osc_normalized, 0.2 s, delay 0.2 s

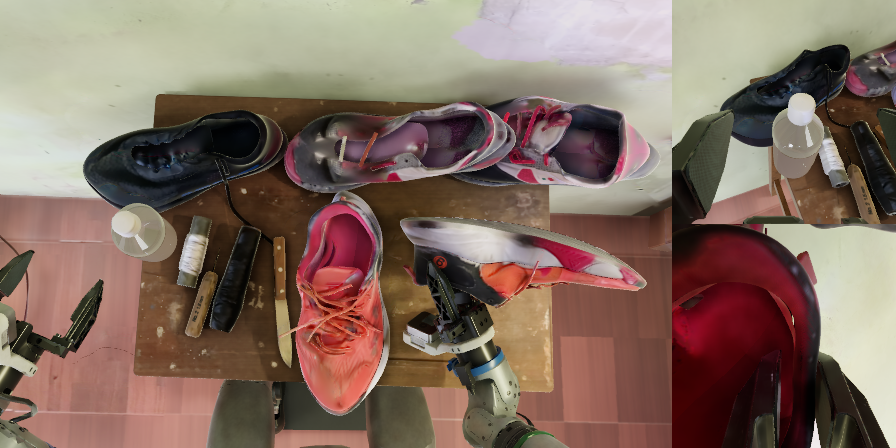R 249 -150 121, 89 40 22, -45 70 55, 15. L 234 272 214, 87 -39 -29, -39 -92 7, 82. Camera 163 -8 880, 18 -2 -98, -1 -100 2

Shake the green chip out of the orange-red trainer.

[0.002, 0.001, -0.004, 0.007, 0.006, -0.010, 1.00, 0.000, 0.000, 0.000, 0.000, 0.000, 0.000, -1.00]
